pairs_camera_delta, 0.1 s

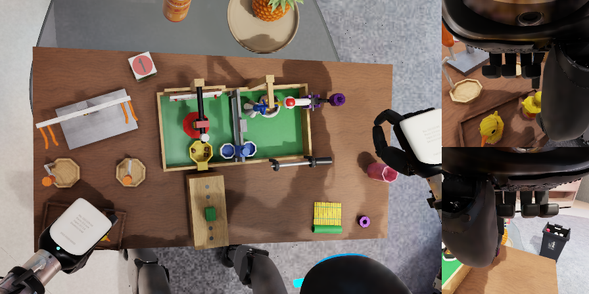R 315 -45 779, -27 -44 86, 14 87 48, 0, tips -29 -88 198, -26 -104 208, -11 -72 124, 12 -75 124, 33 -86 130. L -246 182 785, 5 15 99, 64 -76 8, 49, tips 3 70 202, 4 137 210, 10 76 122, 32 81 120, 54 87 122. Camera 1016, 18 4 -98

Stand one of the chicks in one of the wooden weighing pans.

R: position x=+0 y=+0 z=+0 rotation rx=+0.1 ry=+0.0 rz=-0.1 thumb thumb_x=+0 thumb_y=+0 thumb_z=+0 index index_x=+0 index_y=+1 index_z=+0 middle middle_x=+0 middle_y=+0 middle_z=+0 ring ring_x=+0 ring_y=+0 ring_z=+0 | L: position x=-10 y=-6 z=+1 rotation rx=+0.8 ry=-1.5 rz=-0.9 grip=+7 thumb thumb_x=+0 thumb_y=+0 thumb_z=+0 index index_x=+0 index_y=+0 index_z=+0
